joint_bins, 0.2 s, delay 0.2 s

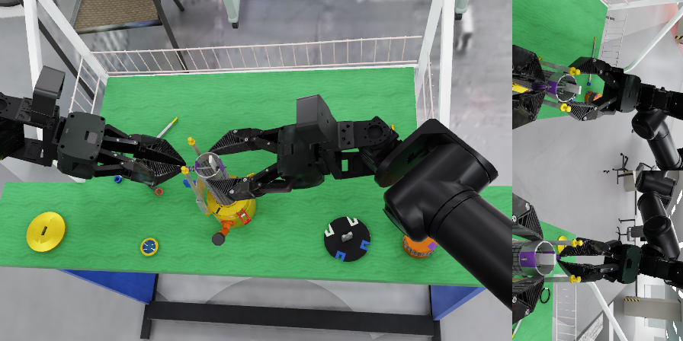R joints -49 -48 76 -86 -55 -12 50, 441 10 204, -5 98 -21, 100 6 0, 43. L joints -36 52 -43 -106 43 34 -57, 438 60 212, -1 -88 -47, -98 -9 19, 8. Camera 160 -200 874, 38 19 -91, 10 -98 -16

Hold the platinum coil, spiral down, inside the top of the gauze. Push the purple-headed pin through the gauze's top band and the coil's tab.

128 128 128 128 128 128 128 0 127 126 128 128 128 130 129 0
